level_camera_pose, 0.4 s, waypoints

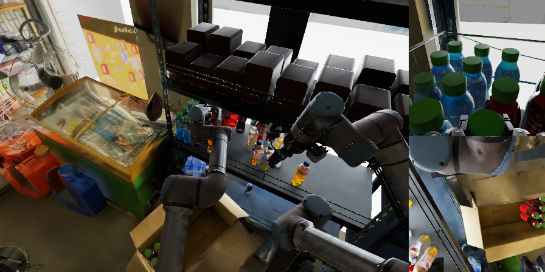R 274 621 546, -14 96 23, -84 1 -55, 88. L 20 828 1165, 20 50 84, 97 3 -25, 41. Camera 1055, 0 67 74, 100 0 0
R569655386486596523416501445088 L505707541520550584597503475041

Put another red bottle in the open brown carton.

L509703527529551581594502465002
